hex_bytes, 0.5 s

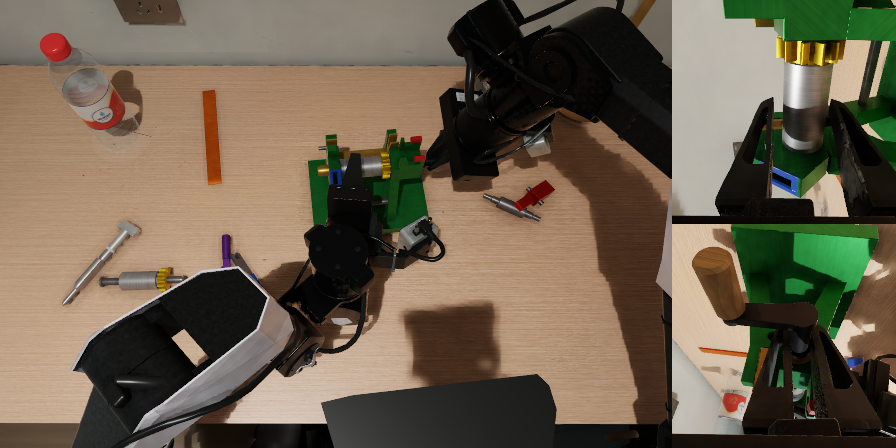R 126 566 313, -36 93 9, 10 13 -99, 12. L 24 570 299, 10 16 98, 3 99 -17, 34. Camera 683, 0 93 37, 100 0 0

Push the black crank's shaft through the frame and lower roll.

7E97FF8067FE7EF7F9FFF8017FB6ED80181B800A1A
